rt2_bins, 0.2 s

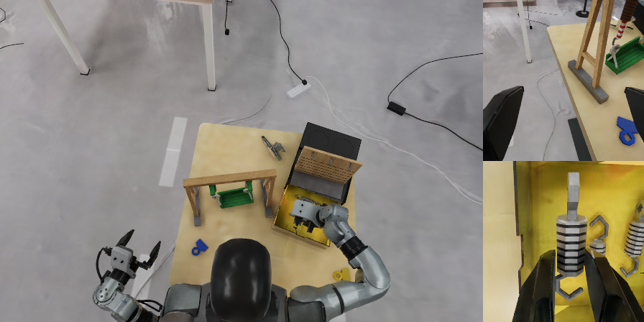R 264 -194 86, 12 28 -95, 96 -29 4, 20. L 153 289 174, 91 -32 -26, -33 -94 3, 82. Camera 9 22 1073, 42 1 -91, 7 -100 2

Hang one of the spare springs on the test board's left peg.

0 135 134 133 129 105 139 255 128 128 128 128 128 128 0
